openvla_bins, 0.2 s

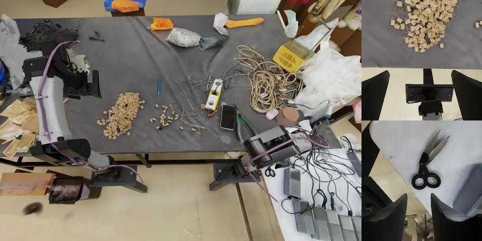R 458 223 843, 1 46 89, 97 19 -11, 32. L -389 -105 715, -1 3 100, 100 -4 1, 87. Camera 897, -1 -46 -89

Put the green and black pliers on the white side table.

128 128 128 128 128 128 93 128 128 128 128 128 128 255
